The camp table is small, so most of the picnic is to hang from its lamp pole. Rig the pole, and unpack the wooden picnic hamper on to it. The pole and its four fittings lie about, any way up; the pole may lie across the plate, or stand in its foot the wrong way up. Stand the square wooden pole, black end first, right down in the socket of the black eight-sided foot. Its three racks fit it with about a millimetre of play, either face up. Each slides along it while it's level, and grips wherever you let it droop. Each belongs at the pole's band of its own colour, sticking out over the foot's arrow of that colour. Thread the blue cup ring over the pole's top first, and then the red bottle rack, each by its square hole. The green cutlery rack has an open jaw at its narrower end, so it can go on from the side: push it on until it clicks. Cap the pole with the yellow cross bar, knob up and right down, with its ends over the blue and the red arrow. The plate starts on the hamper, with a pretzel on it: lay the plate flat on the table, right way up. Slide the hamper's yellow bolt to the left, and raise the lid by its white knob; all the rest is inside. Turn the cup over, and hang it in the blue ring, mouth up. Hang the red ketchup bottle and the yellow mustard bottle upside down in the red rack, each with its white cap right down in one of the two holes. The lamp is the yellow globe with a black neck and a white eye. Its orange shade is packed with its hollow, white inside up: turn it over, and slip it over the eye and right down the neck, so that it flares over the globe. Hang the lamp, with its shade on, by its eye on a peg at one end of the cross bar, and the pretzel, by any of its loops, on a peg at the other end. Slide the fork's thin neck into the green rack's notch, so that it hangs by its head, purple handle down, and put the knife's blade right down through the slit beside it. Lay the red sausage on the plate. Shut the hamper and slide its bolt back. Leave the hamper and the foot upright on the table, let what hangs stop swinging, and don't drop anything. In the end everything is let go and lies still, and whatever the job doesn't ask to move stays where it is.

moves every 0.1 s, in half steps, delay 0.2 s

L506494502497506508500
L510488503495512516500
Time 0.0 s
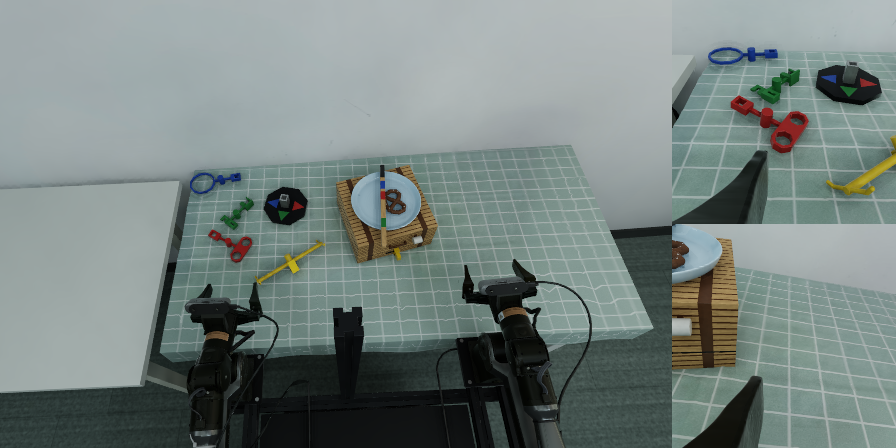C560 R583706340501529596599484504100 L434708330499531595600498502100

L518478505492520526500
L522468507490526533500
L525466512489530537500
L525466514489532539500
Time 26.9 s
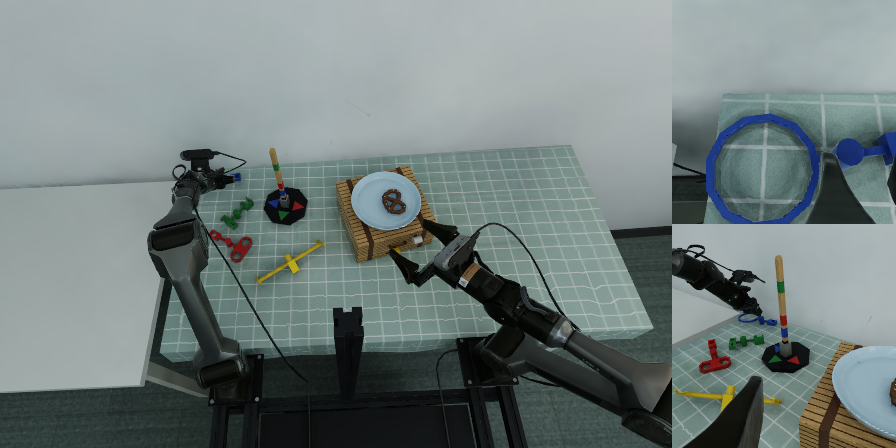C560 R532679345431513571573509568100 L403732427497572569600499504031

L507518515
L507516513
L507518513
L507518513
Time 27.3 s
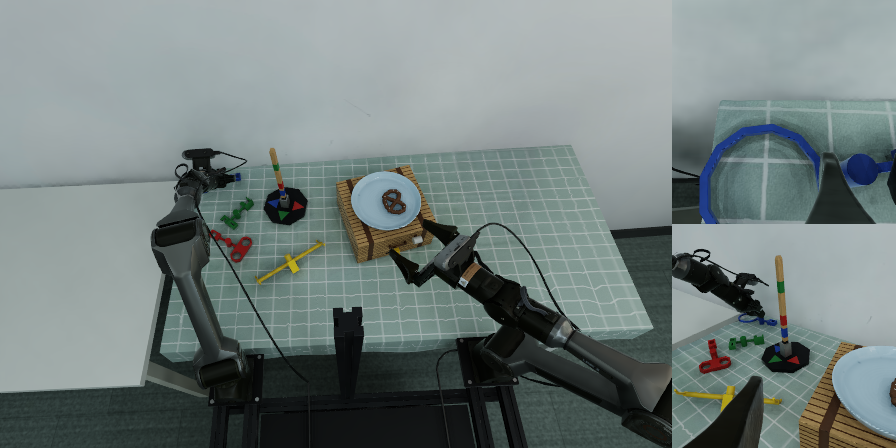C560 R532679345431513571573509568100 L403735429497572569600500504031

L507520513
L507514509
L508510505
L506506502
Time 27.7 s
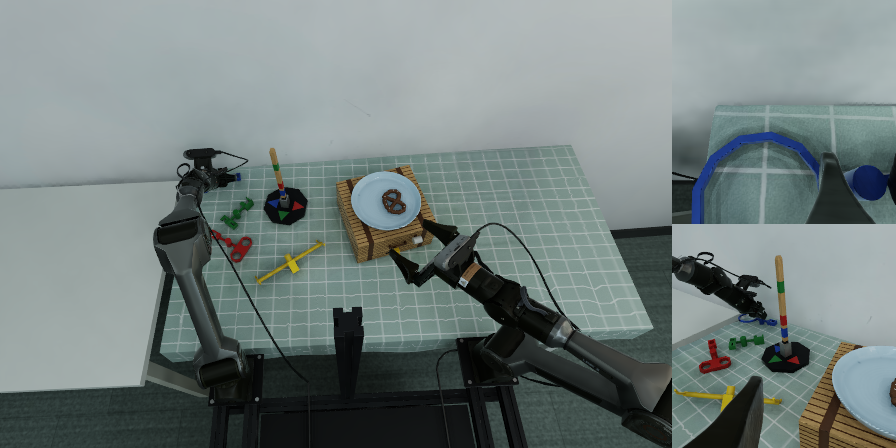C560 R532679345431513571573509568100 L403737431497572569600500504031

L506506502
L506506500
L506506500
L506506500
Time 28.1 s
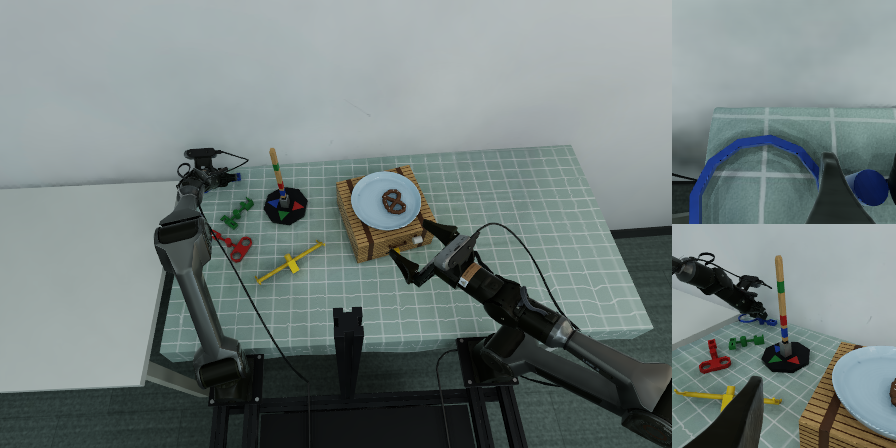C560 R532679345431513571573509568100 L403737431497572569600500504031

L504504500
hold
hold
hold
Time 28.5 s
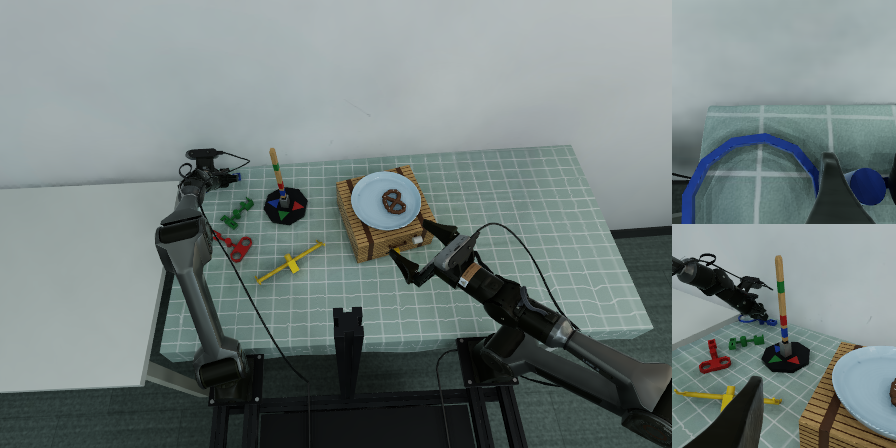C560 R532679345431513571573509568100 L403738431497573569600500504031

L500500500500502500469
L500500500500502500469
L500500500500502502483
L500500500500500500483
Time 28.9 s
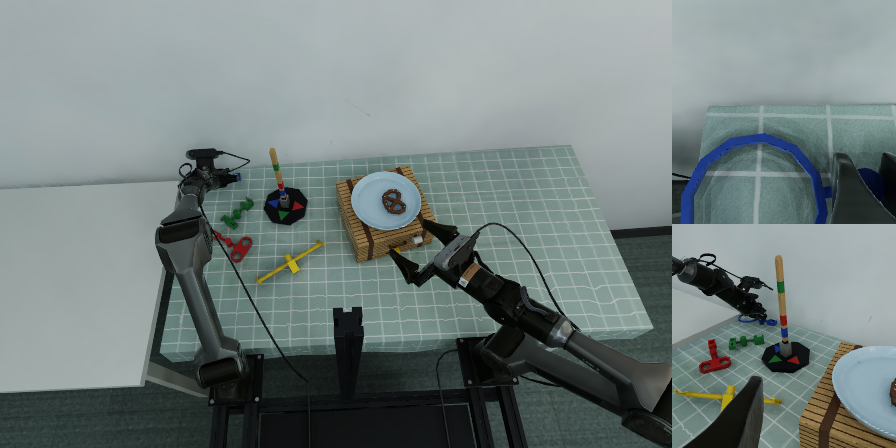C560 R532679345431513571573509568100 L404738431498573569600500503018

L500500500500500500483
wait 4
L500476498
L500450498
L513422491502500498490
L521398487504502498490
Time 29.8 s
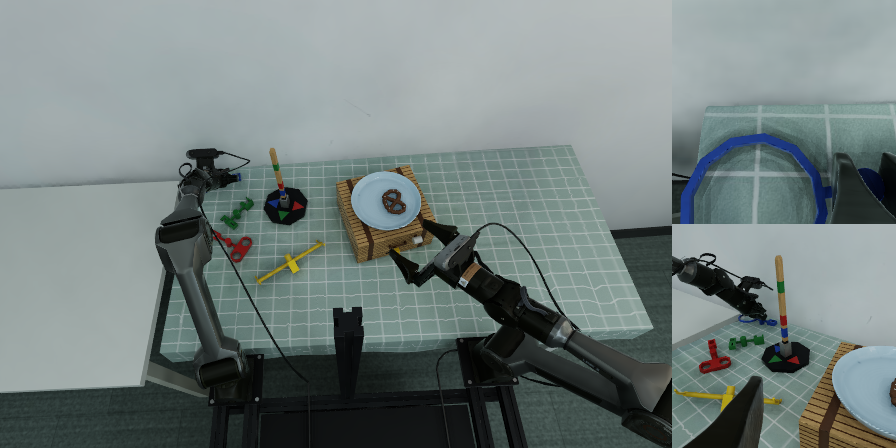C560 R532679345431513571573509568100 L404737431499574567600500502018

L535378480506502496490
L548376473505504492490
L556376468505504490490
L558380466503506488490
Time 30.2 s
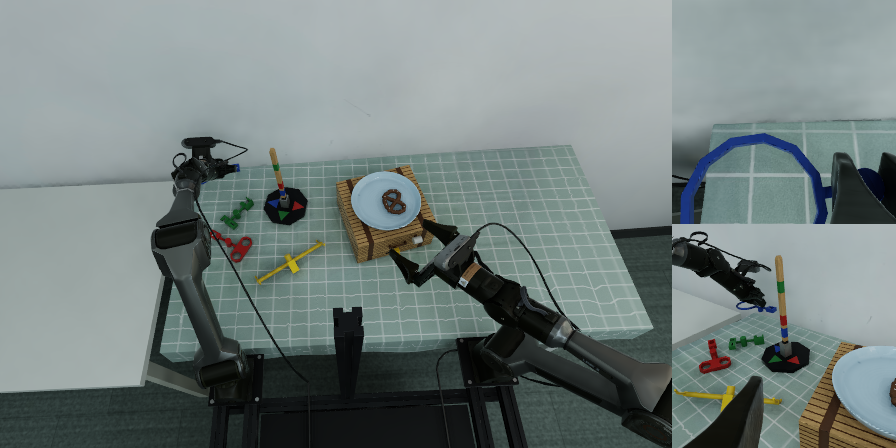C560 R532679345431513571573509568100 L408719429500572570600498501018

L561384462501510492490
L563386458498516498490
L563382456500520504490
L563378452501522510490
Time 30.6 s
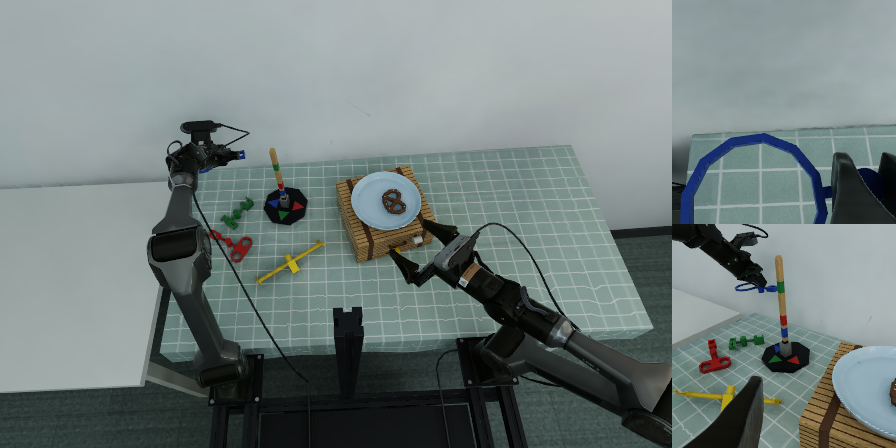C560 R532679345431513571573509568100 L418701424508571570600493495018

L564380450503522510490
L562380450505522508490
L561396456504520504490
L561410462504518502490
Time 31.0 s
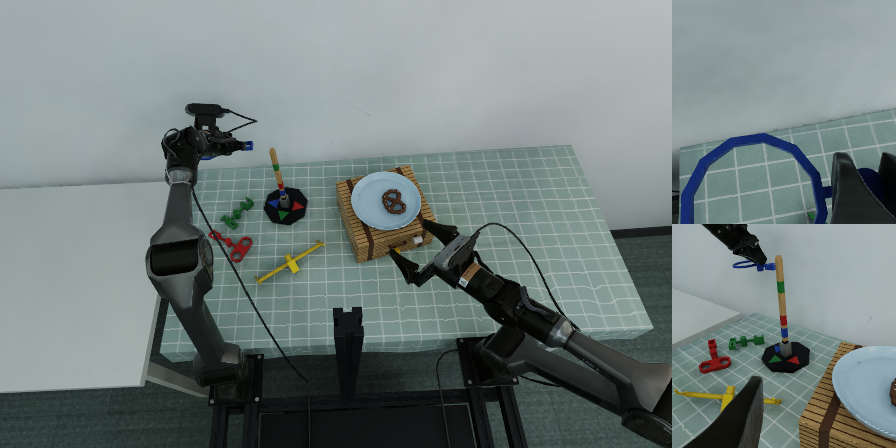C560 R532679345431513571573509568100 L428681418514571569598498482018

L558436468500516502490
L552458473498514502490
L537474480498510502490
L529486484498508504490
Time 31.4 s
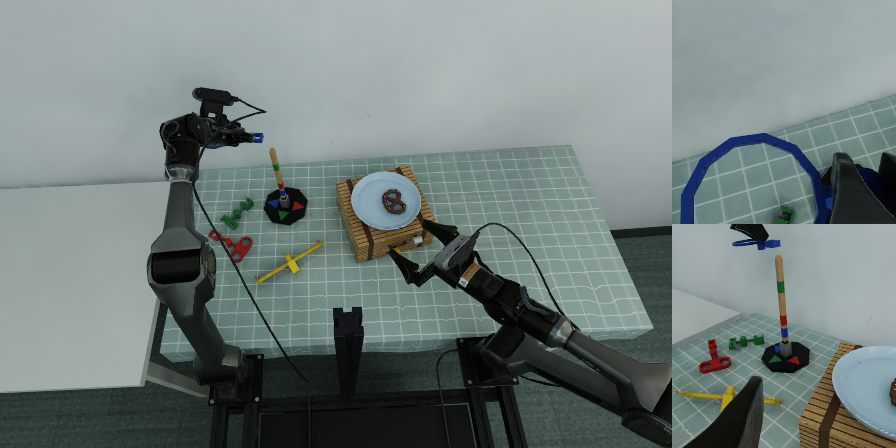C560 R532679345431513571573509568100 L438670413521571567596499472018

L525490486498506504490
L523492488498506504490
L515490491
L506496494
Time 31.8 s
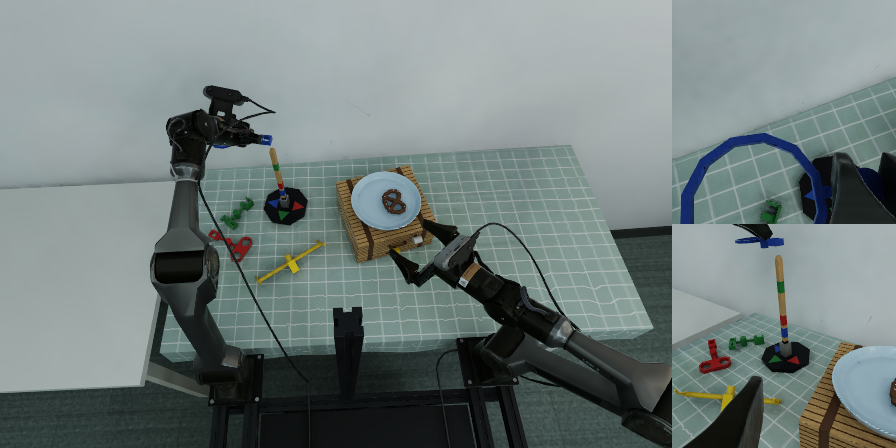C560 R532679345431513571573509568100 L443670411523573564594499467018

L502502496
L500508498
L500510498
L500510500
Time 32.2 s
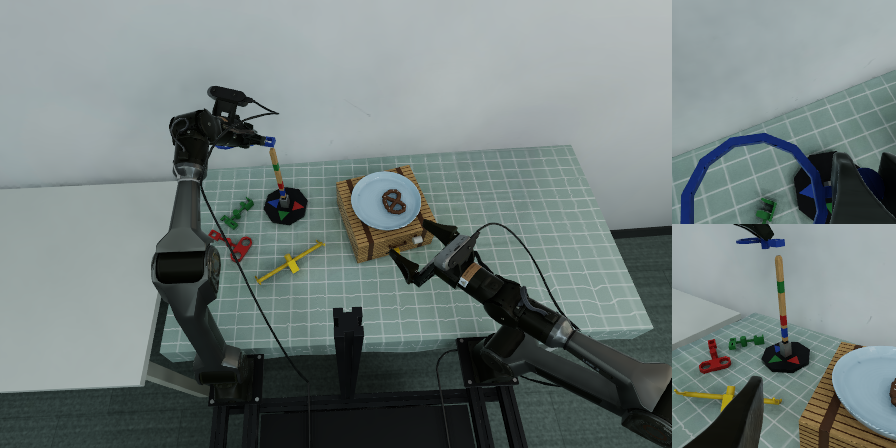C560 R532679345431513571573509568100 L444671411524574563594499466018

hold
hold
L502492500
L500492498
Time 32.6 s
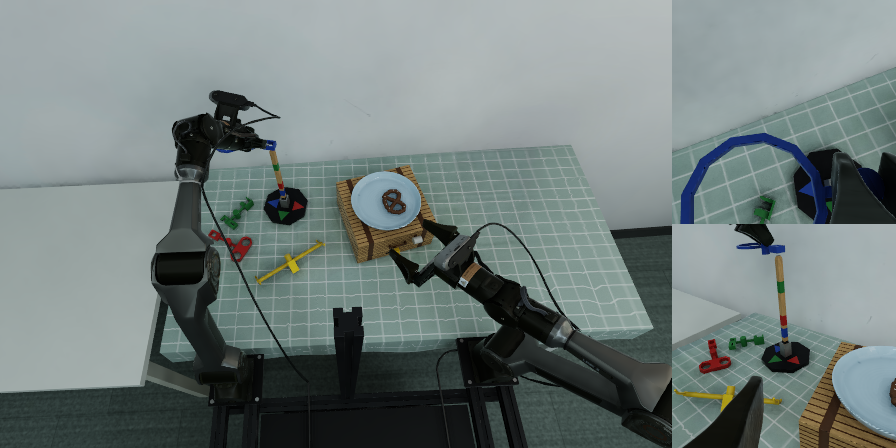C560 R532679345431513571573509568100 L444673411523574563594499466018

L500494500
hold
hold
hold
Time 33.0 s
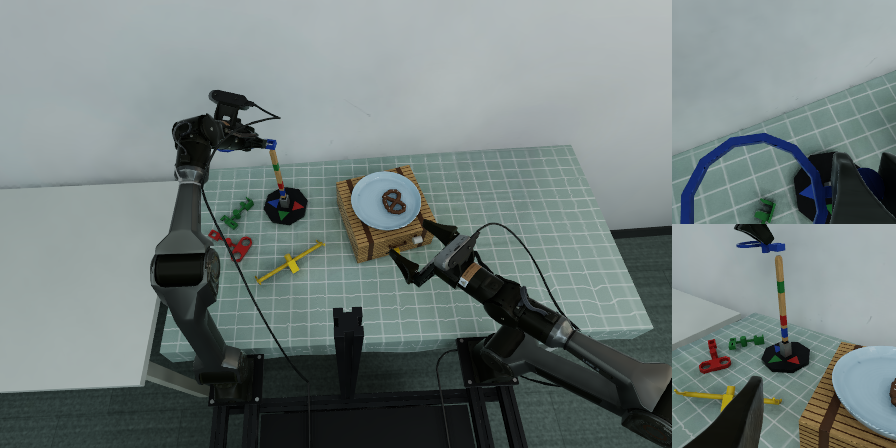C560 R532679345431513571573509568100 L444672411523573564594499467018

hold
L498504500
L498508500
L496510500
L496512502
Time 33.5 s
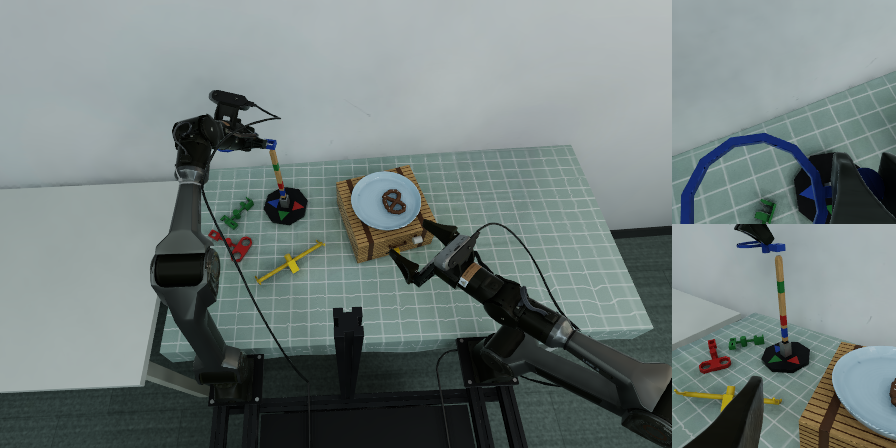C560 R532679345431513571573509568100 L444672411523573564594500466018

L498510502
L498508500
L500508500
L500508500
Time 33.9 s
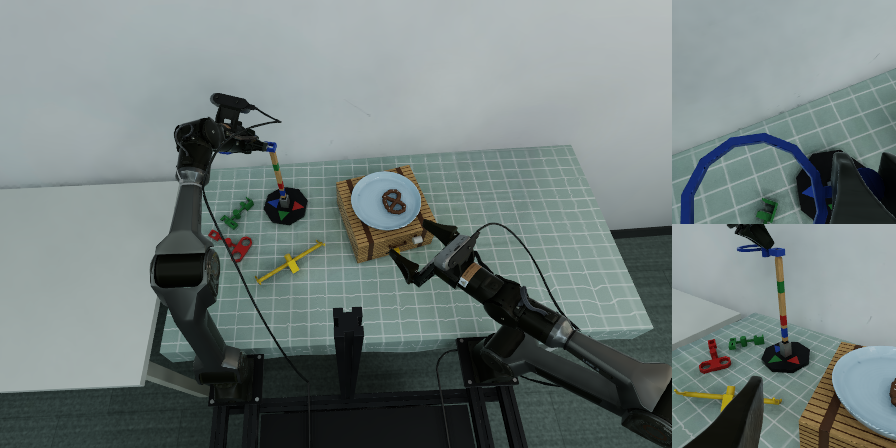C560 R532679345431513571573509568100 L444675411523573564594500466018

L500508502
L500508502
L502506500
L502506500
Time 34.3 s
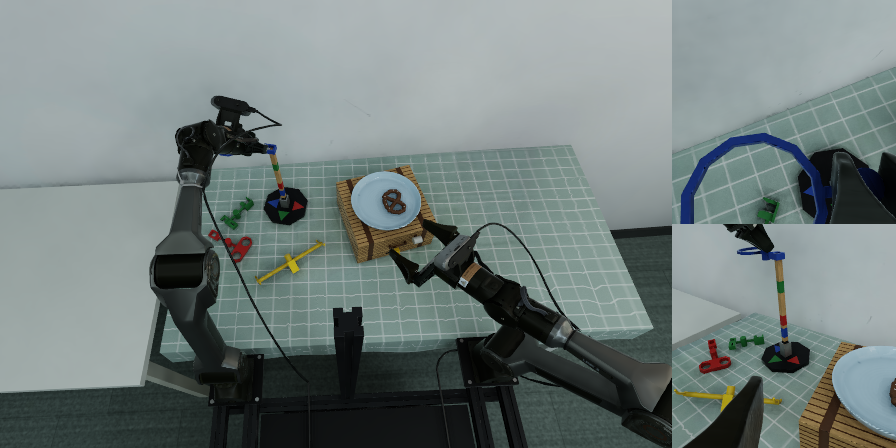C560 R532679345431513571573509568100 L444676411522573564594501466018

L502504500
hold
hold
hold
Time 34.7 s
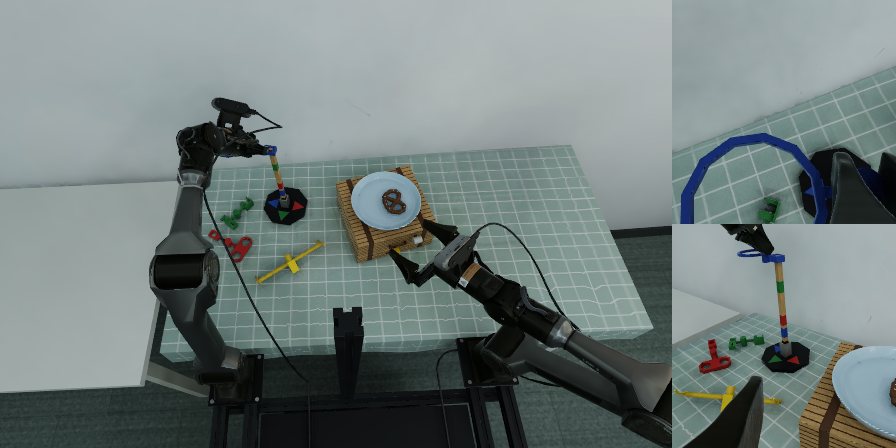C560 R532679345431513571573509568100 L444677411522573564594501466018

hold
hold
hold
hold
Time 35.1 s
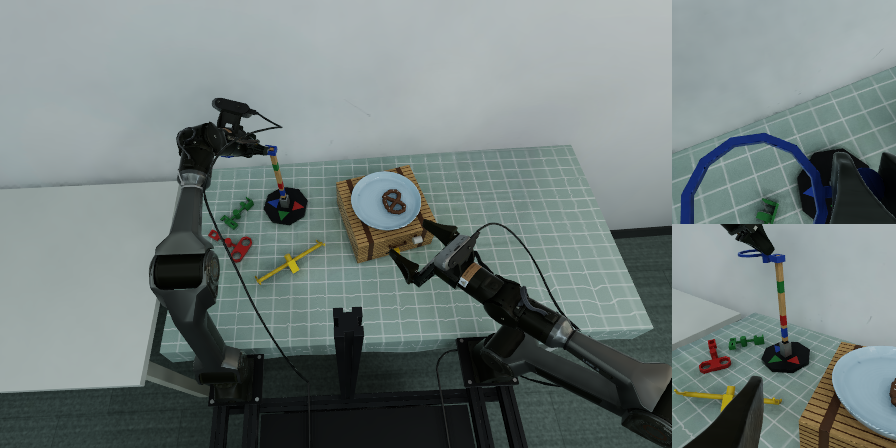C560 R532679345431513571573509568100 L444677411523573564594500466018

hold
hold
L500520502
L500542502
L498558502
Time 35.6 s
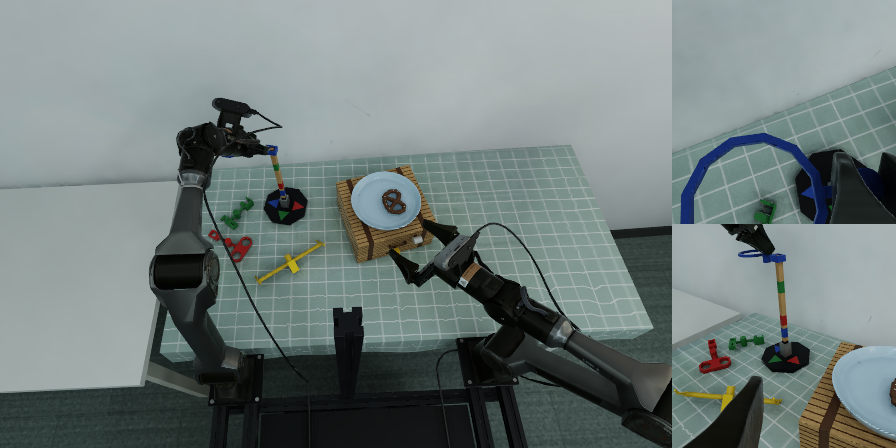C560 R532679345431513571573509568100 L445678410523573564594500466017

L498566504
L498566504
L498564504
L498564504
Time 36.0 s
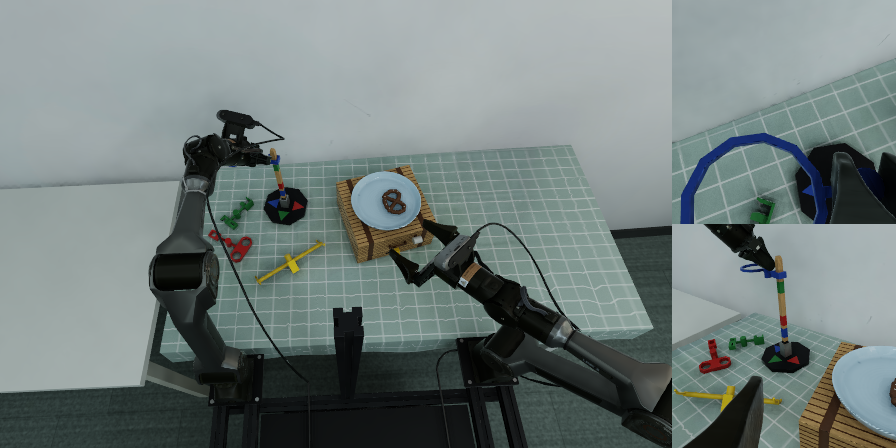C560 R532679345431513571573509568100 L445688410524573564594499466017

L498566506
L498568506
L498574506
L498578504
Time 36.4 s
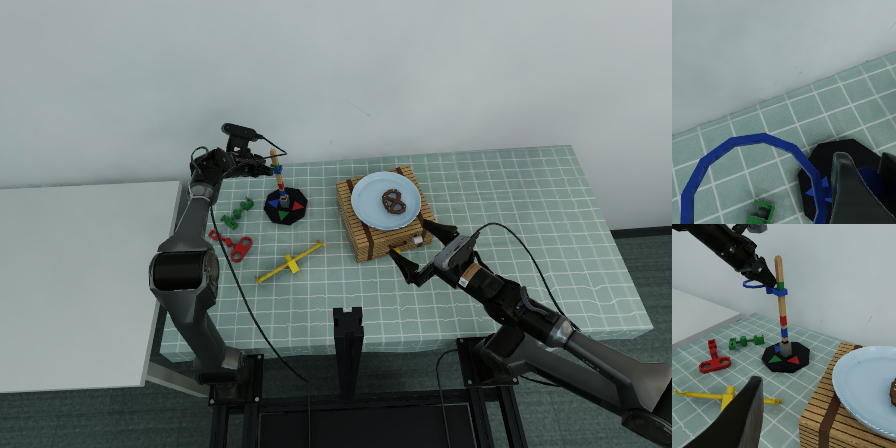C560 R532679345431513571573509568100 L445697410524572565594500466017

L498578504
L498554504
L498550504
L498548502
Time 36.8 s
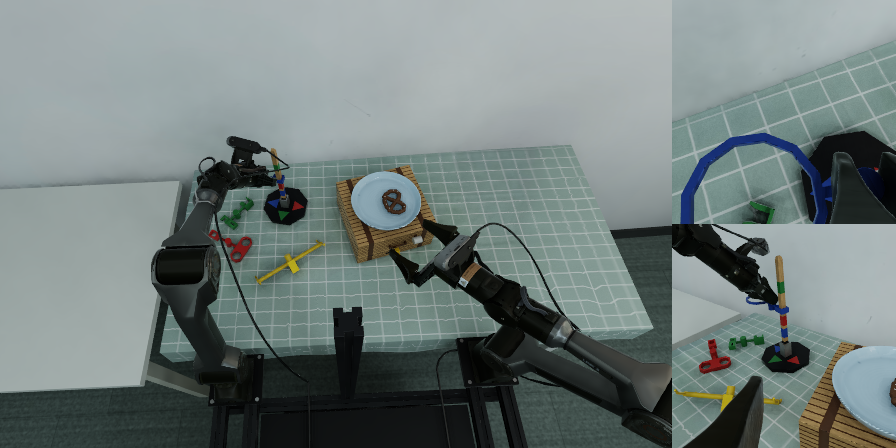C560 R532679345431513571573509568100 L445708410524572565594500465017

L498550502
L498540500
L498536500
L498532500
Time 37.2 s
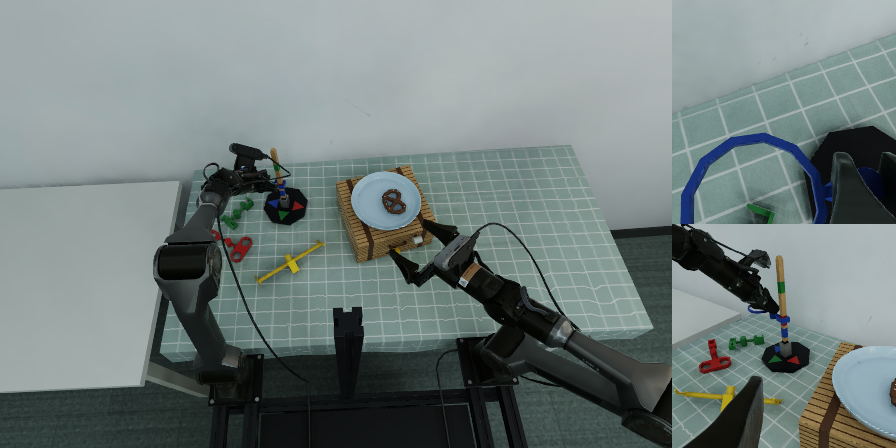C560 R532679345431513571573509568100 L445713411524572565594500465017

L498532500
L498532500
L498532500
L498532500
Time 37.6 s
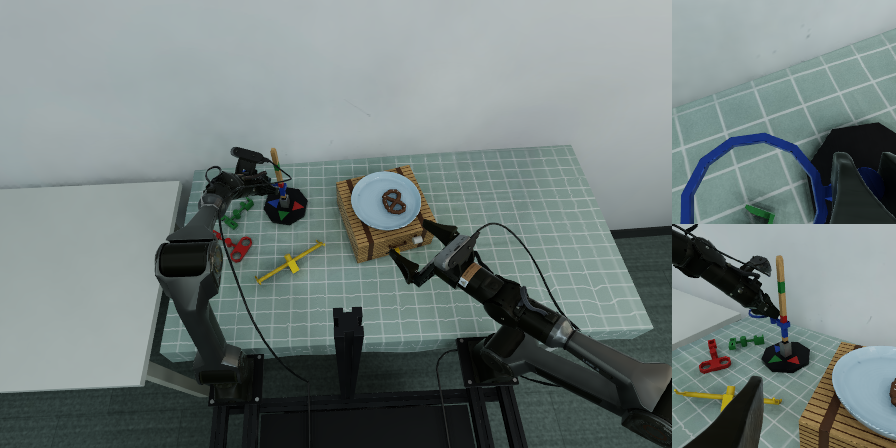C560 R532679345431513571573509568100 L445716411524572566594500465017

L498530498
L498524498
L498518498
L500516498
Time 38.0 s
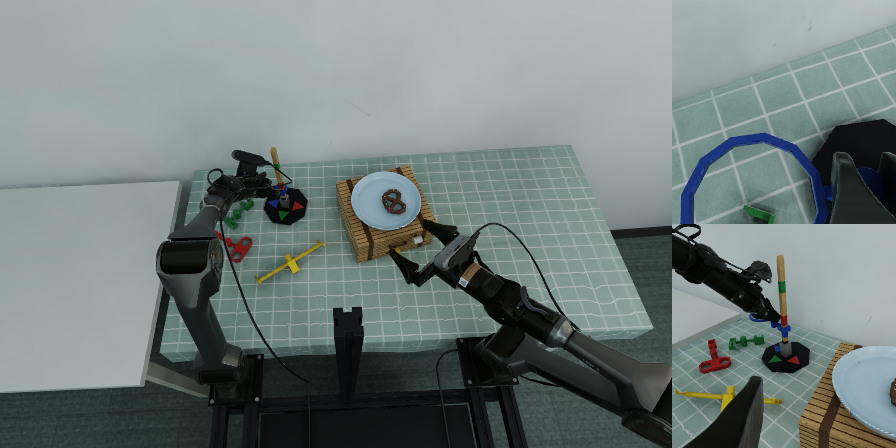C560 R532679345431513571573509568100 L445719411524572566594500465017

L500514498
L500512498
L500508498
hold
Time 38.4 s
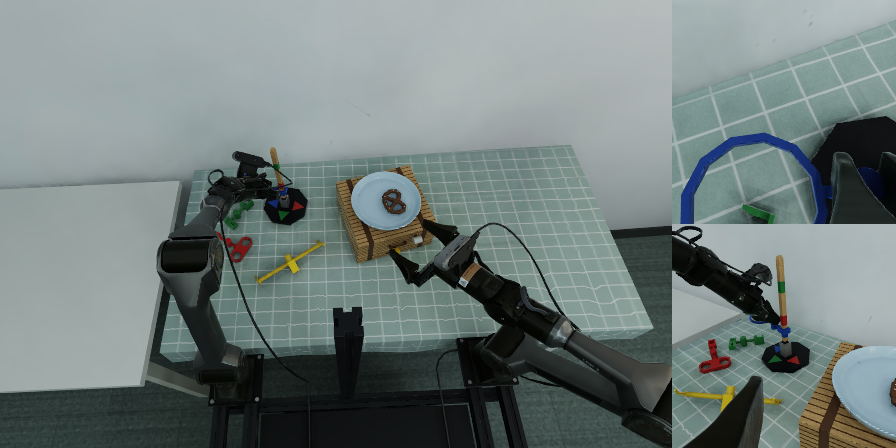C560 R532679345431513571573509568100 L444720411524572565594500465017

hold
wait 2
L500500500498500502515
L500500500498500502515
L500500500500500502512
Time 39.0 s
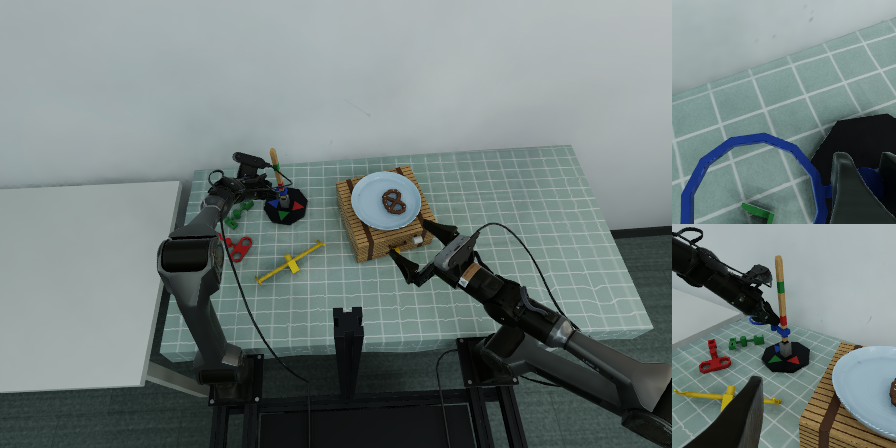C560 R532679345431513571573509568100 L444721410524572565594500466019

L502496502
L504496502
L502496502
L502496502
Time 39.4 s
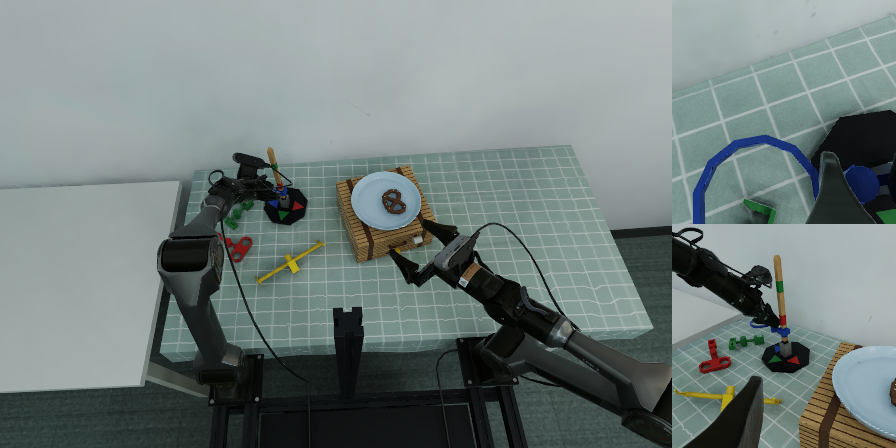C560 R532679345431513571573509568100 L444721410523573564594500466031

L500496502
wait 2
L493480485
L488464469
L483460453500498502500
L476468442496494504500
L467494432493488512500
L459514423495484520500
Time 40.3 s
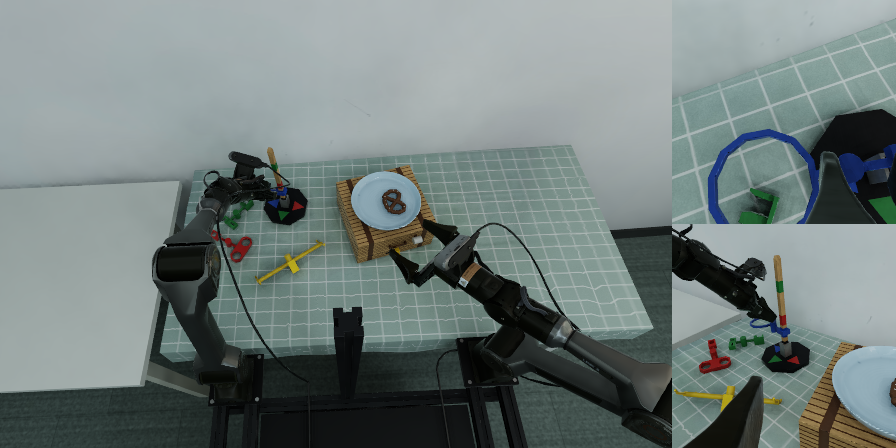C560 R532679345431513571573509568100 L442715406522572566594502467031

L466518444497488516500
L463518447501486516500
L458520445505486516500
L448524432509484521500
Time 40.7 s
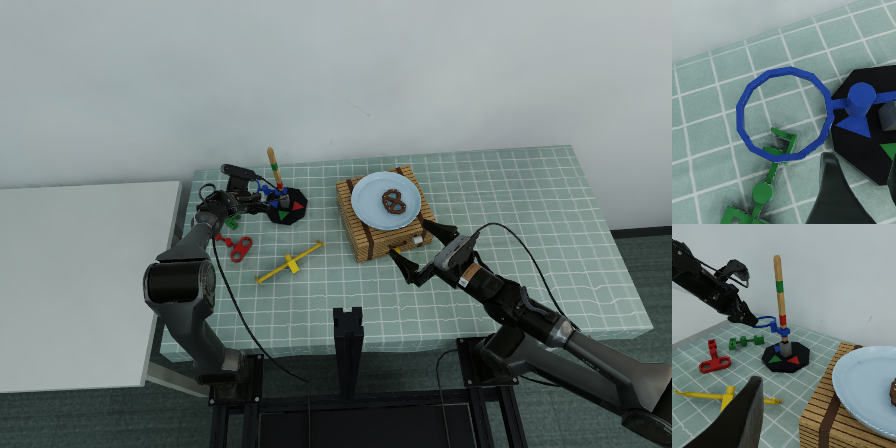C560 R532679345431513571573509568100 L436717395510576565596510473031

L463516451507490515500
L463518455511490509500
L455520451518488505500
L446526440522484503500
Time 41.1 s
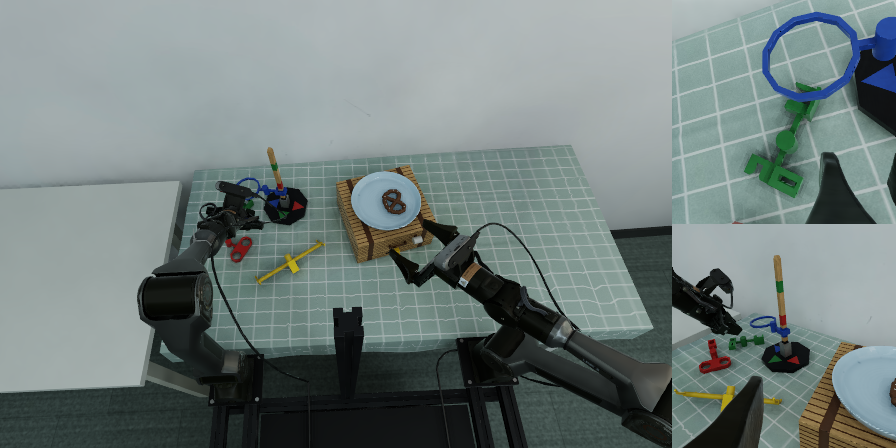C560 R532679345431513571573509568100 L430720387499574567596520479031

L450528438522490497500
L462522443520500493500
L475518450519502493500
L483514459515504493500
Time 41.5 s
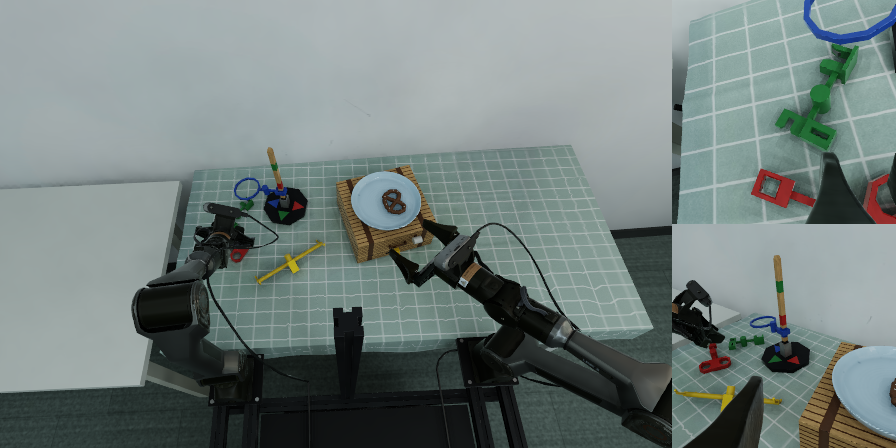C560 R532679345431513571573509568100 L421726376493567574597523488031

L490508473510502497500
L492504477508502495500
L496506476505500492500
L496508474505500492500
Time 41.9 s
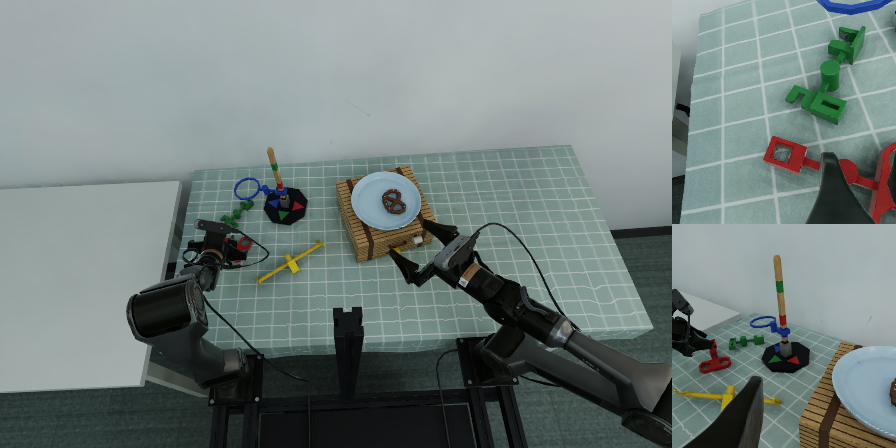C560 R532679345431513571573509568100 L418727372495562579597521489031

L498508476503500492500
L497508478503500492500
L497508478503500492500
L499508478502502494500
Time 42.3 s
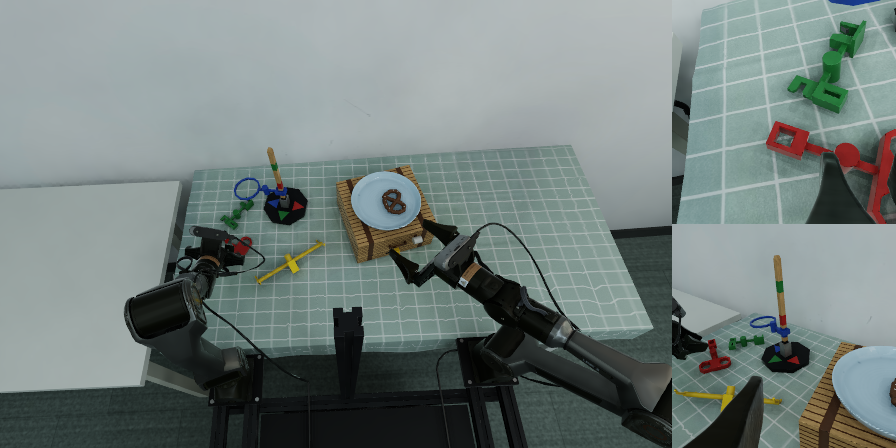C560 R532679345431513571573509568100 L417728369497560580598518490031

L501508480
L503506486
L503506490
L503506492
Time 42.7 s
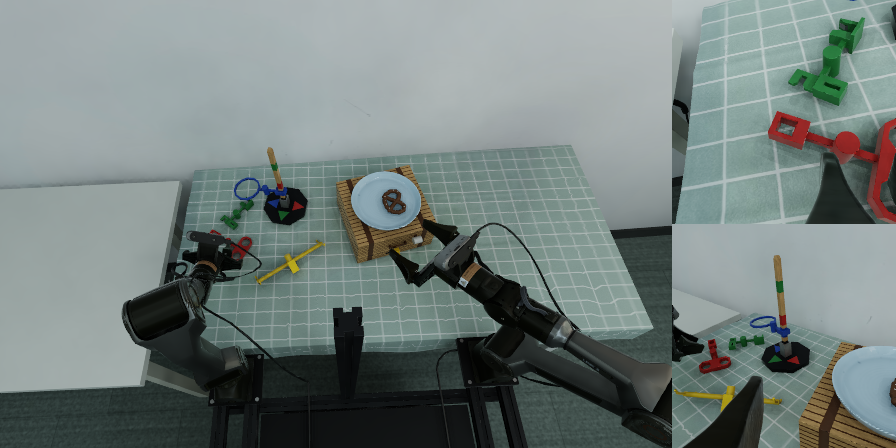C560 R532679345431513571573509568100 L417728367499559581598517489031

L503506492
L503506492
L502504494
L502502496
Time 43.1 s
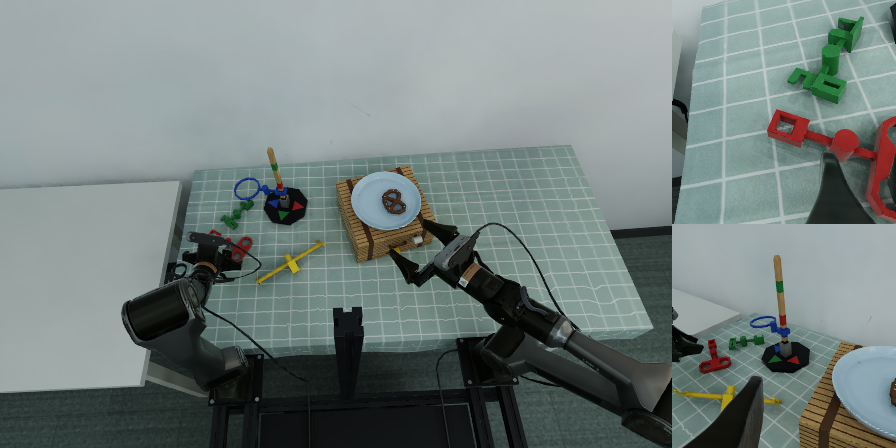C560 R532679345431513571573509568100 L417728366499559581598516489031

hold
hold
hold
hold
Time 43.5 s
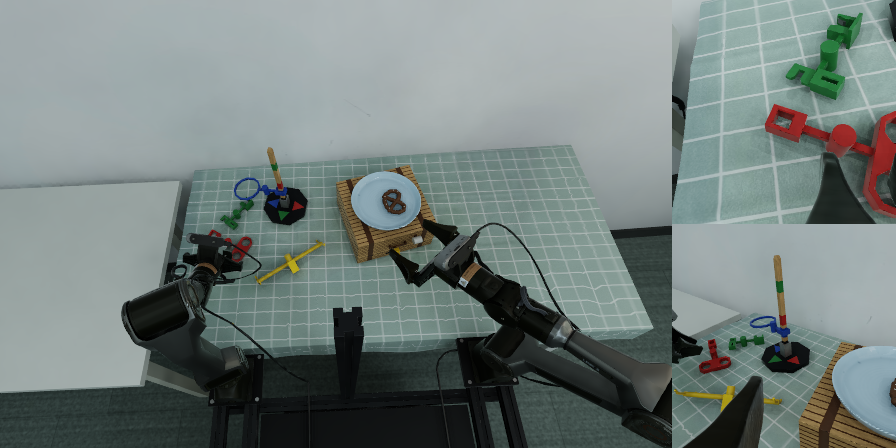C560 R532679345431513571573509568100 L417729366500559580598516489031

L501512518
L504522532
L502520532
L497514538504500500500
L497510538
L497510538
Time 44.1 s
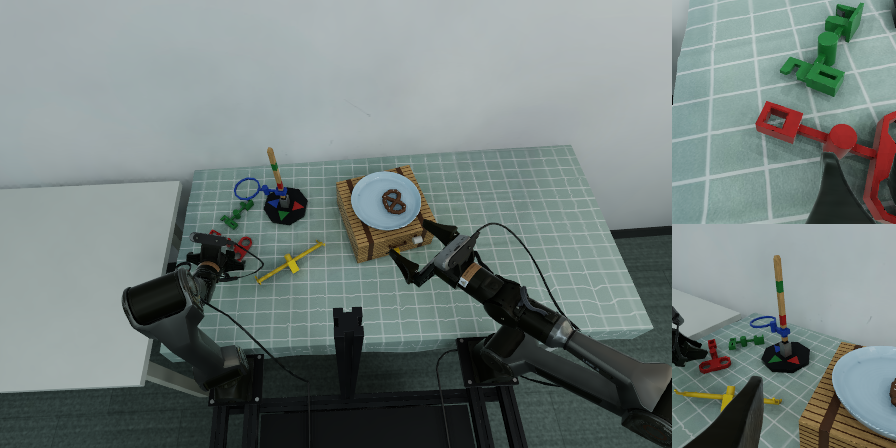C560 R532679345431513571573509568100 L418733368500561580598514489031

L498506530
L496506526
L496506526
L496506526
